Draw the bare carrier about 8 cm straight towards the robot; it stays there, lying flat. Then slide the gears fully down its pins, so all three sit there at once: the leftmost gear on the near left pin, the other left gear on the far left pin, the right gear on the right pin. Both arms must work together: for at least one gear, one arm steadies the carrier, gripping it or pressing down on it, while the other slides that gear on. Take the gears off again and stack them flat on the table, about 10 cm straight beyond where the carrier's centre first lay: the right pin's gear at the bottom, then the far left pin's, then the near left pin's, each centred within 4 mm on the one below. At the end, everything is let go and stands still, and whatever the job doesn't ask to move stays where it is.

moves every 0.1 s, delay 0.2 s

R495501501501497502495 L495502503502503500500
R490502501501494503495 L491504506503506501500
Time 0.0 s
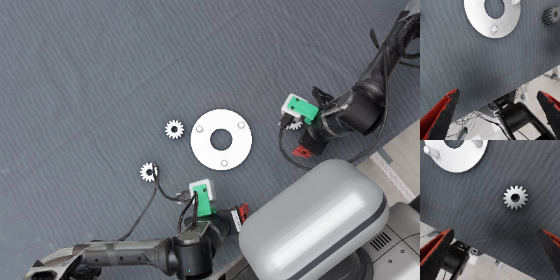C587 R551814270474596492550521584090 L508804231525593527592469522091

R487502500500492504500 L486506507504505501500
R487502501501493504500 L485507509504505501500
R489502501501495503500 L487507506502503500500
R488502500501494503494 L487506506503503500495
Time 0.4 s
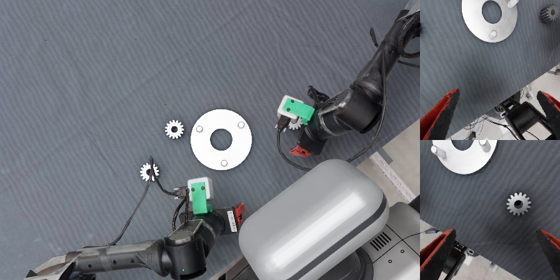C587 R548814271471595490542522588086 L504805233526592529595469511091

R487502501501492504494 L487507507504505500495
R486502501501492505500 L485508508503505501500
R486502502501493504500 L485508507503505501500
R489502501500494503500 L488506506503504500500
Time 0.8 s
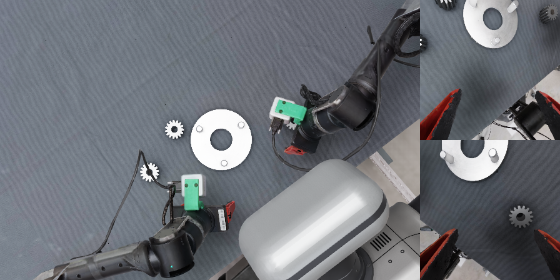C587 R544815271467594489532522592081 L500807235528591531595470502086

R488502500500494503495 L488506505502503500500
R487502501501493504495 L486507506503505501500
R486501501501492504500 L485508507503505501500
R486501502501493504500 L485508506503505500500
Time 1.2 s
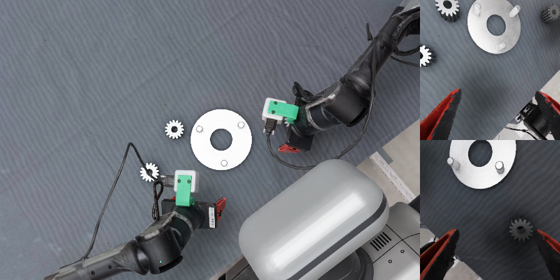C587 R540816272465593487523522595077 L496808238530589534595471491086

R488501502501495504500 L488507505502504500500
R489502501501494504494 L488507505502503500495
R488502500501492504494 L488507506503505500495
R488502500501492504500 L486508506503506501500
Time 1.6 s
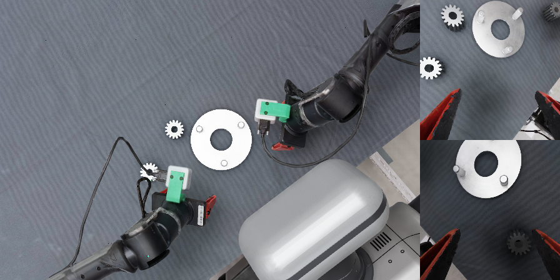C587 R535816273461591485513521597075 L491810240532588535594473482084

R488502500501493504500 L485508506503505501500
R490502500501494503500 L488506505503504500500
R490503500501494503494 L488507505503504500500
R489503500501493504494 L487507505503505500500
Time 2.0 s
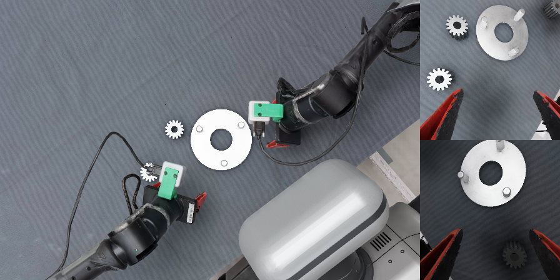C587 R531817274458589483502520598071 L487812243534586537593475471082

R489503500501492504500 L485508506503506501500
R489503500501492504500 L485508506503506501500
R492502500500495503500 L489507505502503500500
R492503499500494503495 L489507505502504500494
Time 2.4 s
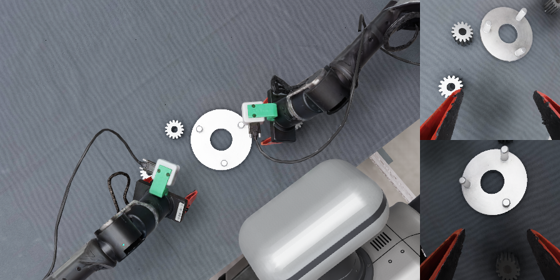C587 R527817275455587481491517598066 L482814245537585538589479460082

R491504499501491504495 L489508505504507500494
R490505499501491504500 L486508507504507501500
R492505499500493504500 L487508505503505501500
R493506498500492504494 L488508506504506500500
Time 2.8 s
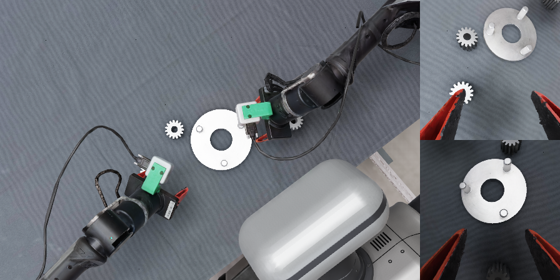C587 R523818276452585478479513597062 L478816247540583538585482451076

R494506498500491504494 L489509505505508500500
R494506498500492503500 L488510505504506501500
R495506499500493503500 L490509504503505500500
R496506498500492503494 L492509504503506500495
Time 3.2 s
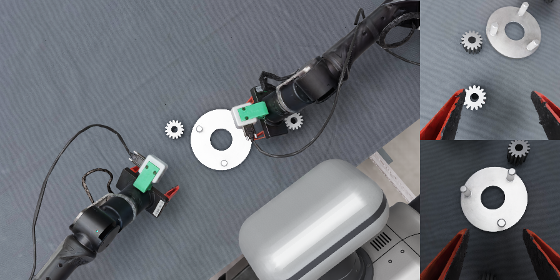C587 R521819277450582474467510594056 L474818249543581539579487440076

R497506497500492503494 L493509503503506501495
R497505497500493503500 L494508503503506500500
R497505498500494503500 L495507503503505500500
R497505498500495502500 L495507504503504500500
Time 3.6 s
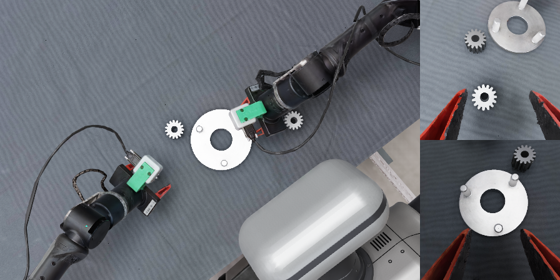C587 R519820277449580470457506590051 L471820250546580539573491432072

R498505498500495502495 L497507503503505500500
R498505496500494503495 L498508503503505500500
R499505496500494503500 L499507503503505500500
R499505497500495502500 L500507502502504500500
